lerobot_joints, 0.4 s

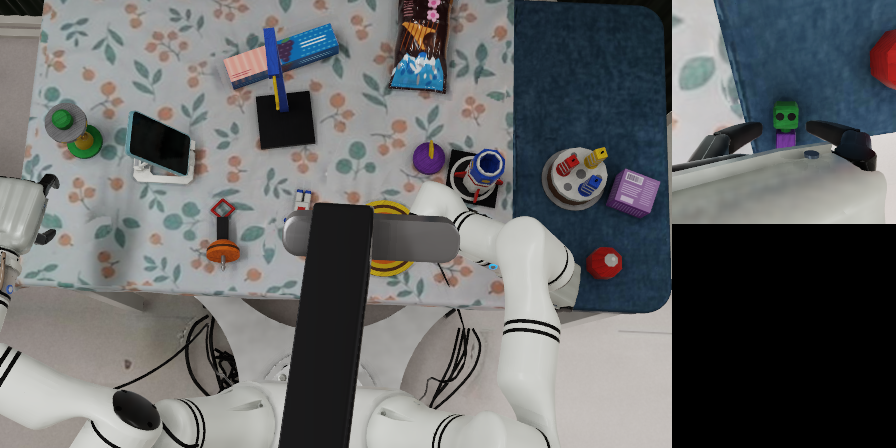R joints 75 -98 17 -66 84 107 -18, 275 -365 45, 8 0 -100, -18 -98 -1, 36, tips -4 73 130, -2 131 137, -12 91 82, -30 90 78, -49 95 76. L joints -37 -45 39 -108 74 89 1, 324 443 185, 23 -29 -93, 96 -6 26, 65, tips 16 56 135, 17 137 143, 22 87 83, 39 88 76, 57 95 71. Camera 70 -19 1449, 20 1 -98, 5 -100 0
{"right_j1.pos": 74.6, "right_j2.pos": -97.7, "right_j3.pos": 17.1, "right_j4.pos": -66.2, "right_j5.pos": 83.7, "right_j6.pos": 107.1, "right_j7.pos": -17.6, "right_grip.pos": 34, "right_thumb_x.pos": -3.6, "right_thumb_y.pos": 73.4, "right_thumb_z.pos": 130.0, "right_index_x.pos": -2.1, "right_index_y.pos": 130.9, "right_index_z.pos": 136.7, "right_middle_x.pos": -11.7, "right_middle_y.pos": 90.8, "right_middle_z.pos": 82.0, "right_ring_x.pos": -29.8, "right_ring_y.pos": 90.2, "right_ring_z.pos": 78.1, "right_little_x.pos": -49.0, "right_little_y.pos": 95.4, "right_little_z.pos": 76.0, "left_j1.pos": -37.0, "left_j2.pos": -45.2, "left_j3.pos": 38.8, "left_j4.pos": -107.6, "left_j5.pos": 74.0, "left_j6.pos": 89.5, "left_j7.pos": 1.5, "left_grip.pos": 61, "left_thumb_x.pos": 15.5, "left_thumb_y.pos": 55.6, "left_thumb_z.pos": 135.1, "left_index_x.pos": 17.3, "left_index_y.pos": 137.4, "left_index_z.pos": 142.5, "left_middle_x.pos": 21.6, "left_middle_y.pos": 87.0, "left_middle_z.pos": 83.3, "left_ring_x.pos": 38.6, "left_ring_y.pos": 88.2, "left_ring_z.pos": 76.2, "left_little_x.pos": 56.6, "left_little_y.pos": 94.5, "left_little_z.pos": 71.1}

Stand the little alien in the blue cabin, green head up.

{"right_j1.pos": 73.6, "right_j2.pos": -101.9, "right_j3.pos": 16.0, "right_j4.pos": -60.0, "right_j5.pos": 81.9, "right_j6.pos": 105.2, "right_j7.pos": -20.2, "right_grip.pos": 35, "right_thumb_x.pos": -3.6, "right_thumb_y.pos": 73.4, "right_thumb_z.pos": 130.0, "right_index_x.pos": -2.1, "right_index_y.pos": 130.9, "right_index_z.pos": 136.7, "right_middle_x.pos": -11.7, "right_middle_y.pos": 90.8, "right_middle_z.pos": 81.9, "right_ring_x.pos": -29.8, "right_ring_y.pos": 90.2, "right_ring_z.pos": 78.1, "right_little_x.pos": -49.0, "right_little_y.pos": 95.4, "right_little_z.pos": 76.0, "left_j1.pos": -37.0, "left_j2.pos": -45.2, "left_j3.pos": 38.8, "left_j4.pos": -107.6, "left_j5.pos": 74.0, "left_j6.pos": 89.5, "left_j7.pos": 1.5, "left_grip.pos": 65, "left_thumb_x.pos": 15.6, "left_thumb_y.pos": 56.2, "left_thumb_z.pos": 135.1, "left_index_x.pos": 17.3, "left_index_y.pos": 137.0, "left_index_z.pos": 142.5, "left_middle_x.pos": 21.5, "left_middle_y.pos": 87.0, "left_middle_z.pos": 83.2, "left_ring_x.pos": 38.6, "left_ring_y.pos": 88.2, "left_ring_z.pos": 76.2, "left_little_x.pos": 56.6, "left_little_y.pos": 94.5, "left_little_z.pos": 71.1}
